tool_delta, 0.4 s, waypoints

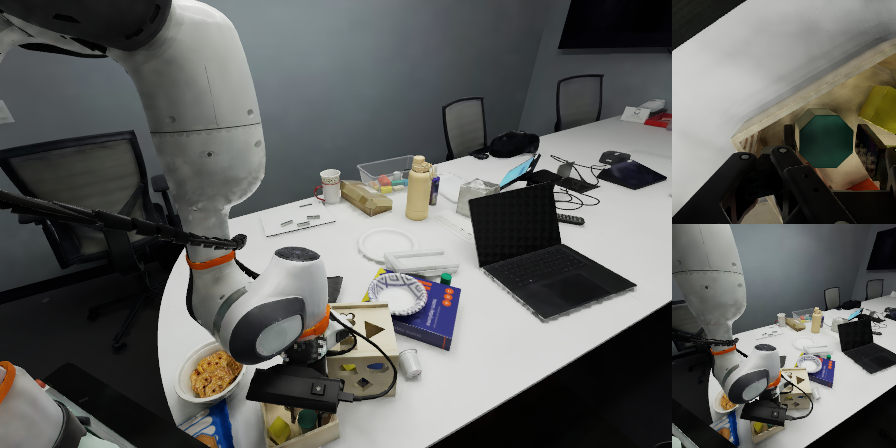R -84 601 295, -4 98 -21, -98 -1 18, 48. Camera 646, -3 51 86, 100 5 0

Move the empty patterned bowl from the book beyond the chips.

R508498420503499502499
